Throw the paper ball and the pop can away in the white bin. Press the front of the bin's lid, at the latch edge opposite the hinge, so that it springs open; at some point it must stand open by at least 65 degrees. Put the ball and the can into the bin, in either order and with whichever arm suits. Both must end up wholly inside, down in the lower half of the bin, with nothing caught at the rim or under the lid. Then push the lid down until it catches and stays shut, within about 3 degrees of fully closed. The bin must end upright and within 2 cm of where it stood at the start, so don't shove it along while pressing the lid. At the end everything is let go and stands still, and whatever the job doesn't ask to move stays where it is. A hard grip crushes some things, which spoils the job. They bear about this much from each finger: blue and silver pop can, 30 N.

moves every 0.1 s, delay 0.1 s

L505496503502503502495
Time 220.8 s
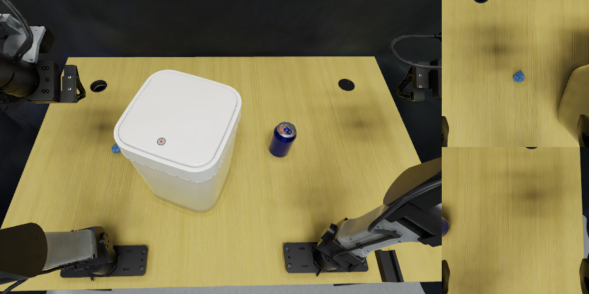C560 R605603341499588548600501502098 L419603337498588548600501502098

L510491505504506504495
L519484509509510507492
L524477512513513509492
L529475508517514510492
L530476503519514510492
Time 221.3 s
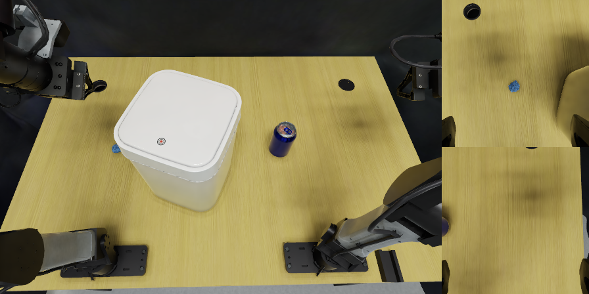C560 R605603341499588548600501502098 L426599341500584555599506491086

L534483494517514507492
L536489489514513504492
L524494491508509502492
L524494488503508500492
L528492485499509498492
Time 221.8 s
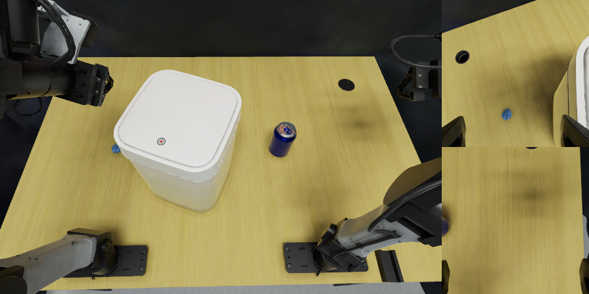C560 R605603341499588548600501502098 L440593339508571570595515474071

L536489481497511497492
L536485479498511495492
L535487478497511494492
L534491475496510493492
L535493474497511493492
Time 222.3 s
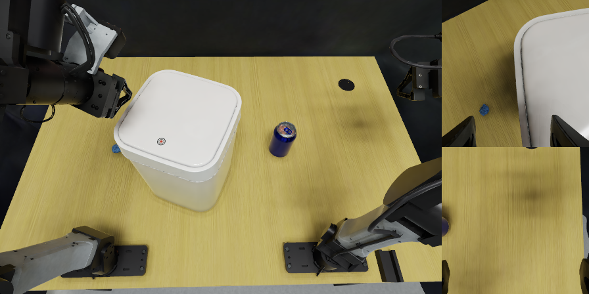C560 R605603341499588548600501502098 L453592330521576562590511457056

L532495474498511493492
L527495475498510494492
L521495477499509494492
L518495480499508494492
L515495483500507495492
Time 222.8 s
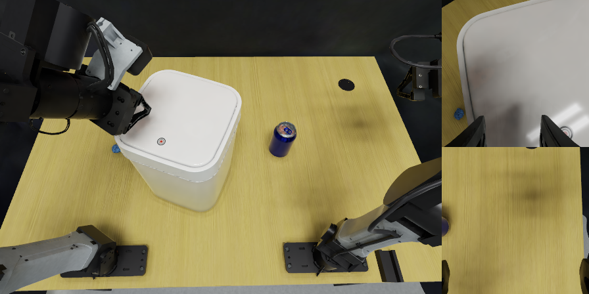C560 R605603341499588548600501502098 L465592322533577555582505444041

L514497485499506496492
L511498487499505497492
L509499489499504497492
L508499489499504497492
L508499489499504497492
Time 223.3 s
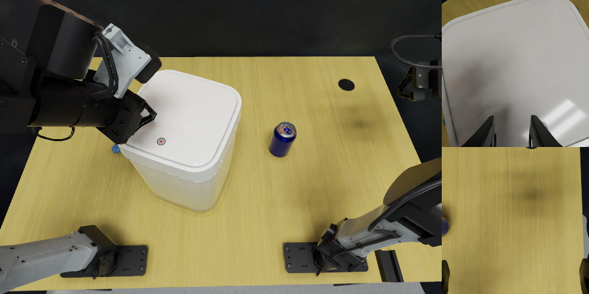C560 R605603341499588548600501502098 L469591318538576552578503438025

L508499489499504497492
L507500491499504498492
L504500493499503498492
L503500495499502498494
L503500495499502498495
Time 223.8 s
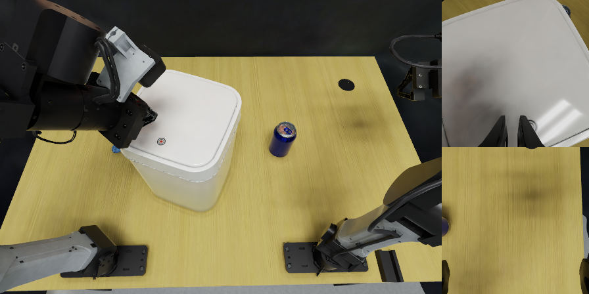C560 R605603341499588548600501502098 L471591316541576551576502435010

L502500495499501498495
L502500495
L502500495
L502500497
hold
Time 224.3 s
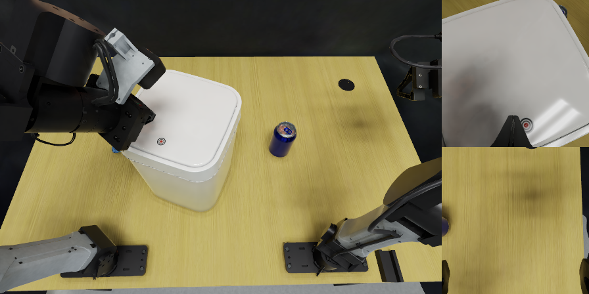C560 R605603341499588548600501502098 L471591315542576550576501435000

hold
hold
hold
R490506502497498500500 L501509499
R480512505495496500500 L502519497
R470518507492494499500 L501523496
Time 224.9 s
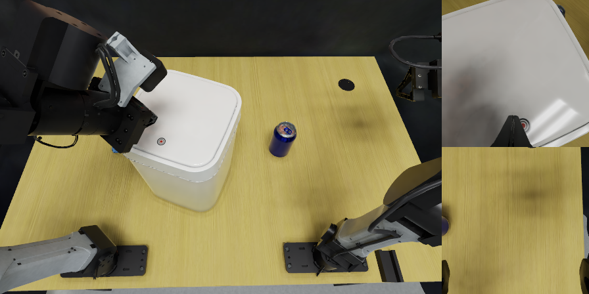C560 R604604341498588547600501503098 L472593314543576549575500434000

R464519508491493498500 L499521498
R465518507492494497500 L498518500
R466517506492495497495 L498515501
R467517505492496497495 L498513502
R466517506493496496500 L497511503502498501500
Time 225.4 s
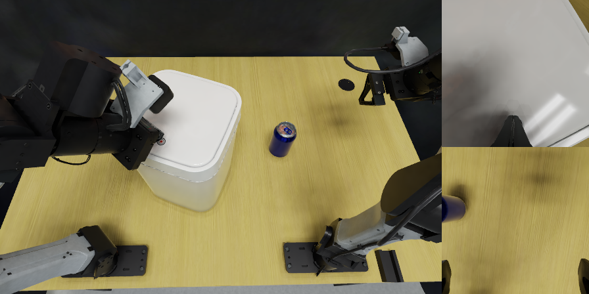C560 R588614344492594533599503516095 L473602312545576547574498433000

R478512504495498497500 L496507503502498502500
R479513504495498497500 L496505503502498502500
R476517505493497496500 L497505504503498501500
R467523507491495497500 L497507504502498501500
R477517506494498497500 L497507503501498502500
